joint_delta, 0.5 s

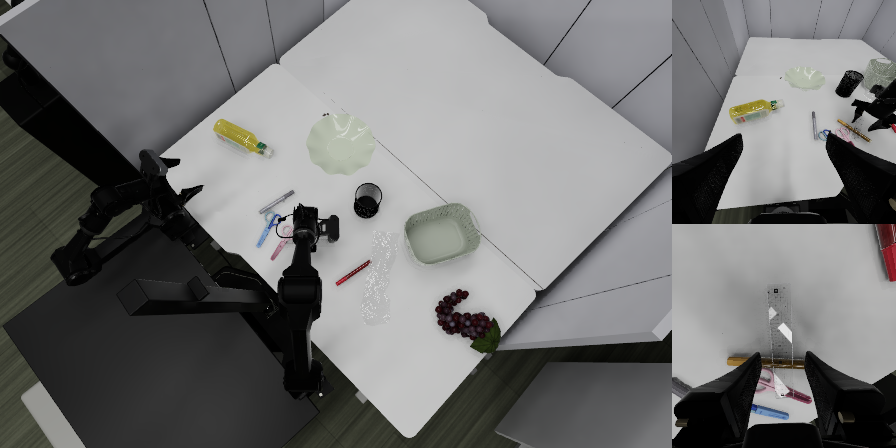R joints 50 126 -83 2 55 87, 261 -3 41, -2 -2 -100, -64 -77 3, 52. L joints -3 -2 -27 1 64 -2, 100 308 250, 85 -2 -53, 0 -100 3, 100. Camera 77 -315 1392, 20 21 -96, 75 -66 1

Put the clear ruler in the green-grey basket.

R497535508500457481496
